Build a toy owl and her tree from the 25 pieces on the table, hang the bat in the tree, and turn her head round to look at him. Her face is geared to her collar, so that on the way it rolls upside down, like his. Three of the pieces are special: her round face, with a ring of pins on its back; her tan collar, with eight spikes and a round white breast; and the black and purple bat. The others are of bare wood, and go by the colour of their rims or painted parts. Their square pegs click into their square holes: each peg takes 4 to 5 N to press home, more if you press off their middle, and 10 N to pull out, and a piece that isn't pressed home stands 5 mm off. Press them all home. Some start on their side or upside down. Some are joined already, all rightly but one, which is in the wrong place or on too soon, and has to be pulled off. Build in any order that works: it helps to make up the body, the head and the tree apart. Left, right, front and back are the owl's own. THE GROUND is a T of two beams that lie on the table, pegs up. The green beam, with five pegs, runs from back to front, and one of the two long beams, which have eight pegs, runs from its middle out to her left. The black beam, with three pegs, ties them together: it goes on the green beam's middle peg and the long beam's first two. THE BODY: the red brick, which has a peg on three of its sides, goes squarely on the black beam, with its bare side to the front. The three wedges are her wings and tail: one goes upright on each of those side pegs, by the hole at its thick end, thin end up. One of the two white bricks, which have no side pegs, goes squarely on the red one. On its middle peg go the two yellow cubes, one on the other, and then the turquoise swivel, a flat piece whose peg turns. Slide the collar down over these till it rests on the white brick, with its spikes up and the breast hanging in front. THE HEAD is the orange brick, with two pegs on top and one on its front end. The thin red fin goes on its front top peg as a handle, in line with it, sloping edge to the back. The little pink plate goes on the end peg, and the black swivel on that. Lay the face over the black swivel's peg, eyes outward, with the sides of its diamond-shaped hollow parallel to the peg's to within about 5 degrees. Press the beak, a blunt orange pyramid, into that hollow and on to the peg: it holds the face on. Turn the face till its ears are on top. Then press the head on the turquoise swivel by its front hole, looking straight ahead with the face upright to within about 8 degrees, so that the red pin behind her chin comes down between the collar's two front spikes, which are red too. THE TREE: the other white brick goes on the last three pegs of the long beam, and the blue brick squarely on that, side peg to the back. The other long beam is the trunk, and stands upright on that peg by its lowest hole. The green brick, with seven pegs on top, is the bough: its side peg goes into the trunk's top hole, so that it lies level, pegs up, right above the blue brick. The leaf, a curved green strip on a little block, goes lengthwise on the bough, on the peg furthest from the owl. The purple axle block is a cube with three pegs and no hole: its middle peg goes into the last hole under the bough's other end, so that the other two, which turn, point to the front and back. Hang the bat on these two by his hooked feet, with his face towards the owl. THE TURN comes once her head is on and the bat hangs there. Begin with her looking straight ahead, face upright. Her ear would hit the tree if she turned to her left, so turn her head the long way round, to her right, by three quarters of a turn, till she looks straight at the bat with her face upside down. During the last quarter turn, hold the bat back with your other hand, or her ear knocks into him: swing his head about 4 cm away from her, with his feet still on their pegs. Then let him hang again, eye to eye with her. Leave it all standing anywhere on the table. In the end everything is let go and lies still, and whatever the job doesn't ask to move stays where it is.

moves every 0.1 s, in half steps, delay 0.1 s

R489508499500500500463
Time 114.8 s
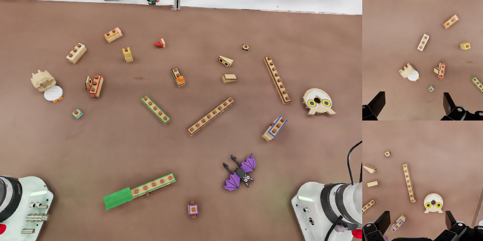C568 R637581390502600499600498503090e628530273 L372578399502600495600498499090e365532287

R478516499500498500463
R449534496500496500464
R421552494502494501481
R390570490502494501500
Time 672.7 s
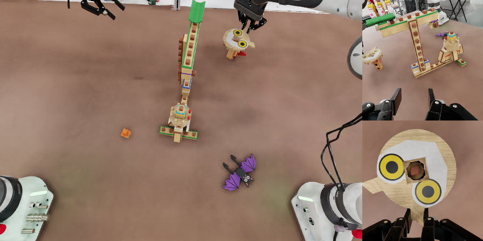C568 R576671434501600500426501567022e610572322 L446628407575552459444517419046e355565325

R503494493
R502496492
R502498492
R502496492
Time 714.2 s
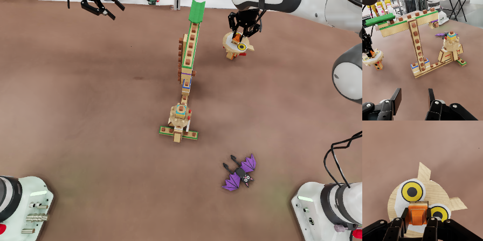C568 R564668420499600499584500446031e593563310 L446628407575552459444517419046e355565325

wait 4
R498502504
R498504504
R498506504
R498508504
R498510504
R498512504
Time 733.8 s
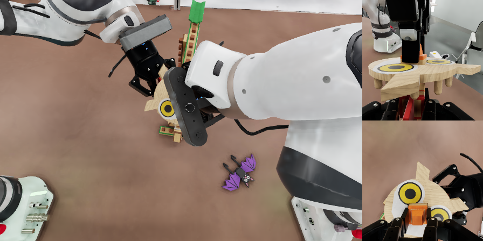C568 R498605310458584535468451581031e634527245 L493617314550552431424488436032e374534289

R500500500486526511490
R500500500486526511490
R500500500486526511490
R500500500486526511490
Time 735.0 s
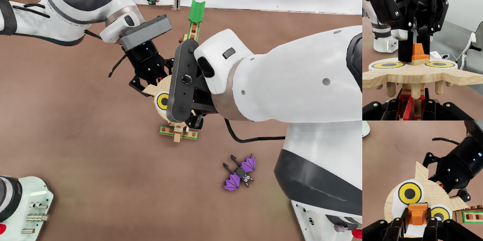C568 R498605310458584535515468594031e633527242 L493617314550552431424488436032e374534289

R498502499494510504490
R497502501495506502490
R497502501495504502490
hold
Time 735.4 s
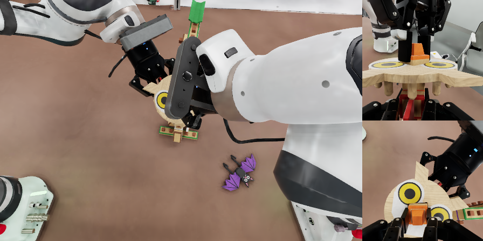C568 R498605310458584536521471593031e633527242 L493617314550552431424488436032e374534289

hold
hold
hold
R497502501498500499515
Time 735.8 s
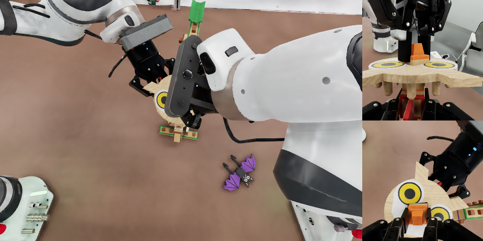C568 R498605310458584535522472593031e633527241 L493617314550552431425488436032e374534289

R497502501498500499515
R497502501500500500515
R498504499498500499509
R502512492 L495500506
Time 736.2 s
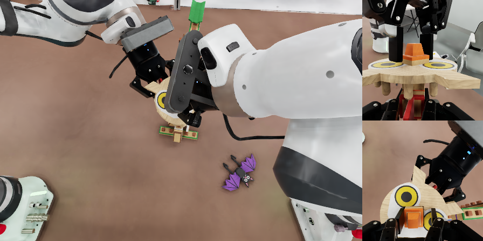C568 R498603311457583536523472593046e632527241 L494617313550552431424487436032e374534289

R503512493 L495500506
R503512493 L495500506
R503512493 L495500506
R503512495 L495500506
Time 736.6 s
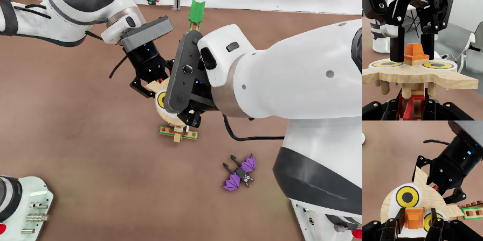C568 R497603311457583535523472593046e632527241 L494617313550552431424487436032e374534289

R503512495 L495500506
R504510497 L495500506
R504502497 L496500505
R504496495 L498498504
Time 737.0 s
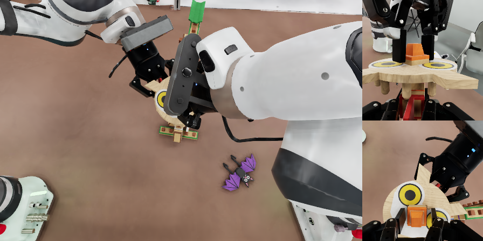C568 R498605311458584535522472594046e632527241 L493617313550552431424487436032e374534289

R509482491
R514472489
R522456482
R531444477
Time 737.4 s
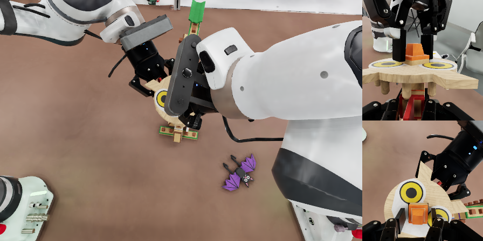C568 R498605310459584534522473594046e633527241 L493617314550552431424487436032e374534289

R550442475499500497500
R567448474496500494500
R598464480492500489500 L502506501504498506490
R621480486486498487500 L505510504507496512490
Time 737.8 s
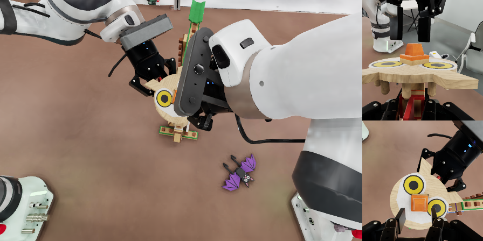C568 R504599308462586533521473594046e638529237 L493617314550552431424487436032e374534289

R644498490484498483500 L510522511517488530490
R659510491481498480500 L518530517525480545490
R651514489482500483500 L526540524538470560490
R635512486483500485500 L531544528545462568490
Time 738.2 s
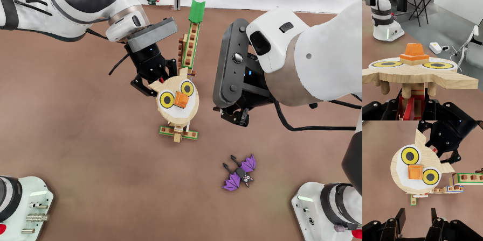C568 R523599308472593525518479596046e648531234 L493621316544563436429481432032e376534289

R602508486489500490500 L529546532553454571490
R575506487492500494500 L529544533558450569490
R544502487 L528544535561448564490
R524500491 L527542537561448558490
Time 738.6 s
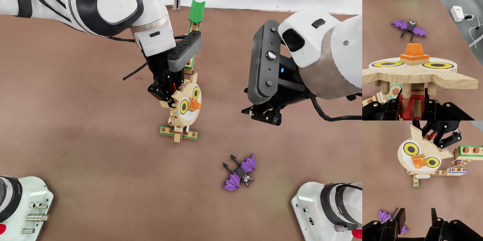C568 R538601307479596519517484597046e656534231 L497629320524590463452478415032e382534285

R514498493 L527544532555452543490
R511498496 L529550527546458533490
R509496495 L529556518529470518490
R509496495 L526560515517480510490
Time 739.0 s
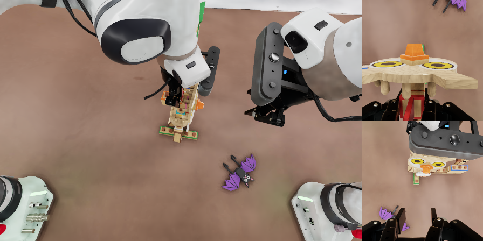C568 R539602306479596519517485597046e657535231 L498635324503600495477496403032e389535284

R509494495 L522550510507488503490
R509496495 L520538509504492497490
R508496497 L518524504502496496490
R504498500 L518512500503496495490
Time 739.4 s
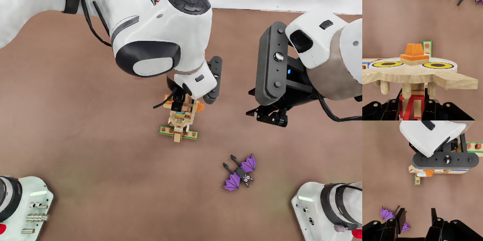C568 R540601306478596518517486598046e658535231 L499642326499600500482499402032e393538287

L517506497
R500502504 L518502495503498495490
R498502504 L516502494
R497502505 L513502495
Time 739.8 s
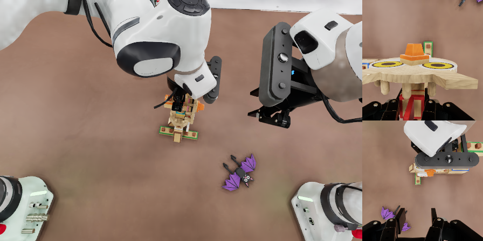C568 R541601305477596518517486598046e660536231 L499643326499600500483499401032e393538288

R497500505 L513502495
R497500505 L511504494
R497500505 L506504496
R497500505 L501506498
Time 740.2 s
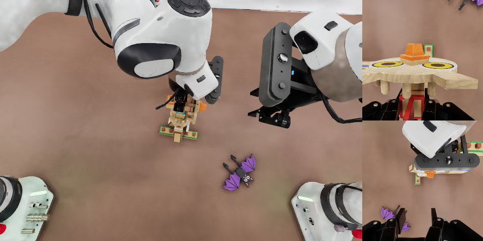C568 R541601305478596518516485598046e660536231 L501643326501600500483500401032e393538287

R496500503 L498506499
R496500503 L497504501
R496500503
R496500503
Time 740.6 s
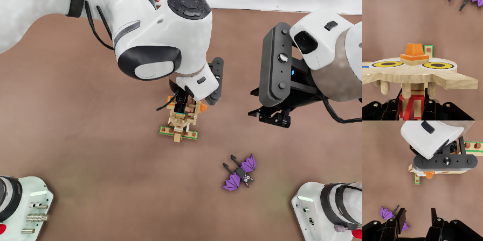C568 R541601306478596519516485597046e660536231 L501644326501600501483501401032e393538287

R496500503
R495500502
R495500502
R495498502
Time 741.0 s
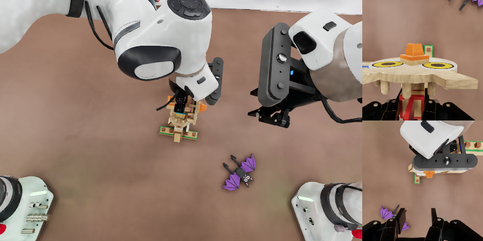C568 R541601306478596518517485597046e659536231 L501644326501600501483501401032e393538287

R497496501
R497496501
hold
hold
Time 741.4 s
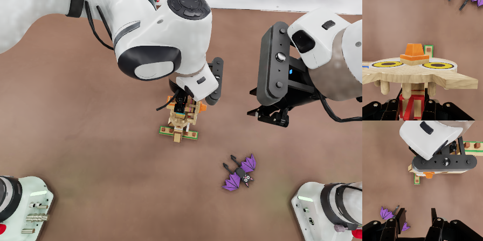C568 R540601306478596518517485597046e659536231 L501644326501600501483501401032e393538287

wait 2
L498504499504500502490
L497508501
L498512499
L499514497
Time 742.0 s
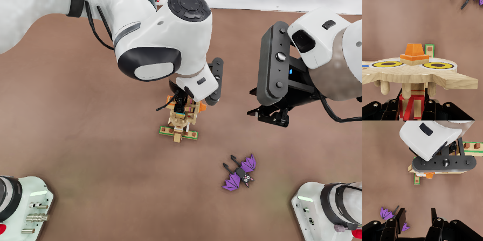C568 R540601306478596519517485597046e659536231 L501644326501600502483502401032e393538287

L501512498
L501512498
L503508499
L503508499
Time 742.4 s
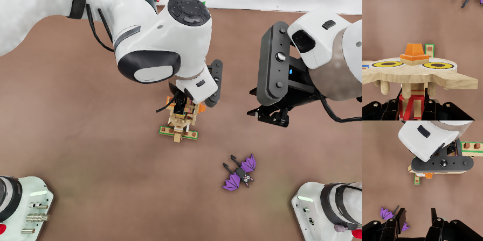C568 R540601306478596519517485597046e659536231 L501645326500600502483502401032e393538287

L503506499
L503506499
L502504501
hold
hold
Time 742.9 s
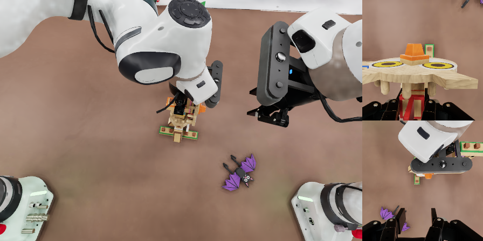C568 R540601306478596519517485597046e659536231 L501646326500600502483502401032e394539288

hold
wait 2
L502500501502502501490
L502502501
L502504501
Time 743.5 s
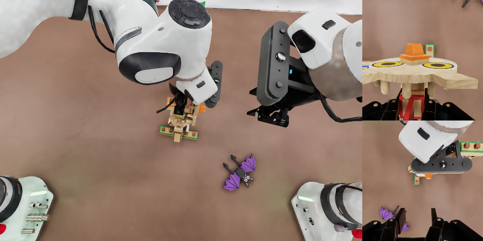C568 R540601306478596519517485597046e659536231 L501646326500600503483503401032e394539288

L502506501
L500506500
L500508500
L500508500
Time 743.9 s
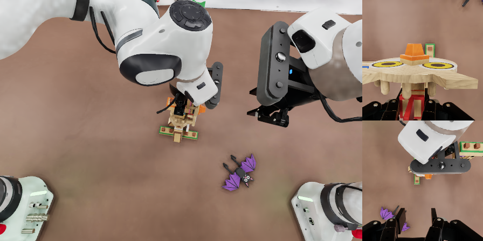C568 R540601306478596519517485597046e659536231 L501647326500600503483503402032e394539288

L500510500
L498510499
L499510497
L499508497
